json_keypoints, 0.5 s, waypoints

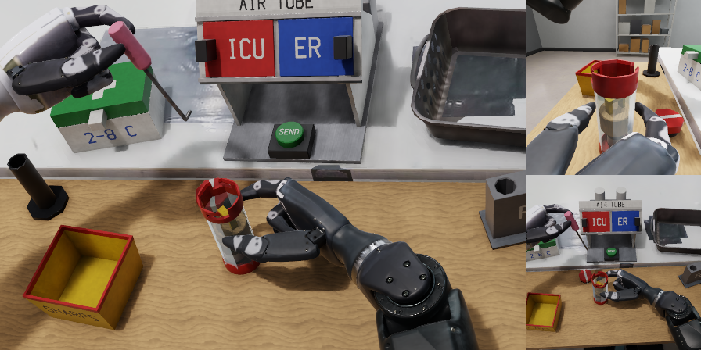R 437 71 53, -21 97 -9, 98 21 -2, 41, tips 8 88 167, 8 148 177, -5 102 119, -25 104 120, -43 106 119. L 488 124 269, 3 -100 1, 100 3 2, 15, tips -17 91 164, -18 134 174, -2 100 118, 18 103 120, 36 106 119. Camera 18 -210 693, 58 31 -76, 22 -95 -22
{"right": {"points": [461.7, -46.3, 63.6, 406.8, 64.3, 53.4, 466.8, 77.0, 52.4], "thumb": [8.2, 87.8, 166.9], "index": [7.5, 147.9, 176.9], "middle": [-5.5, 101.7, 118.8], "ring": [-24.8, 104.4, 120.2], "little": [-43.5, 106.4, 119.0]}, "left": {"points": [485.4, 244.3, 268.1, 505.7, 124.8, 269.9, 471.1, 123.9, 269.1], "thumb": [-17.0, 90.6, 164.2], "index": [-17.5, 134.0, 174.4], "middle": [-1.6, 99.7, 118.0], "ring": [17.5, 103.3, 120.2], "little": [36.1, 105.9, 119.4]}}

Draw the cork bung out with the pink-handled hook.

{"right": {"points": [462.6, -47.4, 63.8, 428.8, 67.7, 53.5, 448.4, 71.7, 53.2], "thumb": [8.2, 87.7, 166.9], "index": [7.5, 147.7, 176.9]}, "left": {"points": [473.6, 179.5, 261.1, 450.7, 65.6, 229.2, 431.4, 71.2, 229.4], "index": [-17.5, 133.5, 174.2], "middle": [-1.6, 99.8, 118.0]}}
